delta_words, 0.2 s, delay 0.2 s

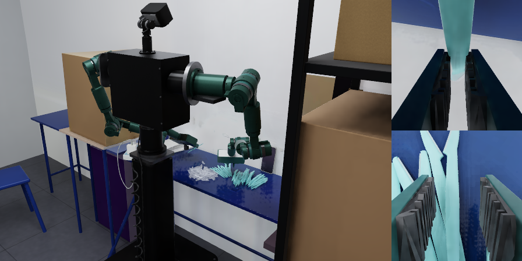R 203 884 1843, 6 73 68, 100 0 -9, 27. L 0 846 2042, 63 57 53, -72 18 67, 9. Camera 920, 0 34 94, 100 0 0

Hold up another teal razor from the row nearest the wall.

R close 1 L left 2 down 50 away 16 tipaway 5 cw 1 tipleft 9 close 9
